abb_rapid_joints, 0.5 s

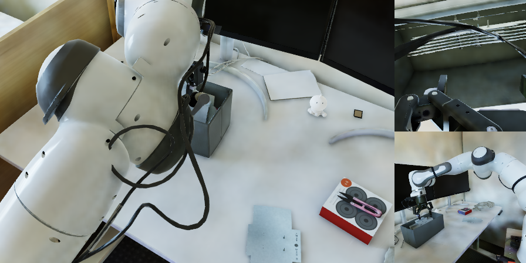R joints -29 50 47 -75 -30 100 -148, 683 37 146, -19 3 -98, -22 -98 1, 88. Camera -72 -336 915, 62 25 -74, 38 -93 0
MoveAbsJ [-28.7,50.2,46.8,-74.7,-30.4,100.4,-148.3], vmax, fine, tool0;
g_MoveTo 88.2;

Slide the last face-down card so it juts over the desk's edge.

MoveAbsJ [-44.1,33.0,51.4,-101.6,-21.6,116.3,-124.3], vmax, fine, tool0;
